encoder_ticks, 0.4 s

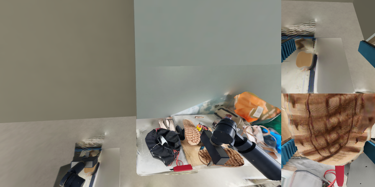R joints 133 -69 50 93 44 -112 -48, 456 -416 85, 0 0 -100, -100 1 0, 85. L joints -83 -98 95 -69 29 17 -26, 572 415 -137, 74 0 -68, 2 -100 3, 91. Torso joints 423. Base. Camera 145 1 758, 85 0 -53, 0 -100 0
3562,1268,2615,3101,2549,770,1504,85,1102,935,3126,1258,2379,2245,1748,91,423,0,0,2048

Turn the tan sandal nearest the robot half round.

3565,1270,2629,3084,2543,772,1586,45,1102,935,3126,1258,2379,2245,1748,91,423,0,0,2048
